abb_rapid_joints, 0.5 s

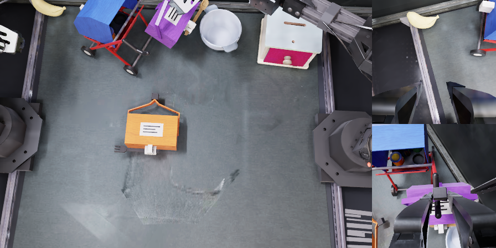R joints -34 15 -8 10 40 -12, 314 27 238, 30 63 -72, 90 -45 -1, 20. L joints 74 -48 56 3 53 -1, 207 412 162, 46 -11 -88, -24 -97 -1, 33. Camera -196 -25 939, 26 0 -97, 4 -100 1
T_ROB_R: MoveAbsJ [-34.1,14.9,-8.3,10.0,40.3,-11.6], vmax, fine, tool0;
T_ROB_R: g_MoveTo 19.6;
T_ROB_L: MoveAbsJ [73.8,-47.8,55.6,3.4,53.3,-1.2], vmax, fine, tool0;
T_ROB_L: g_MoveTo 33.4;

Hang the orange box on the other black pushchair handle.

T_ROB_R: MoveAbsJ [-34.0,15.0,-7.3,10.6,40.4,-12.5], vmax, fine, tool0;
T_ROB_R: g_MoveTo 39.9;
T_ROB_L: g_MoveTo 34.5;
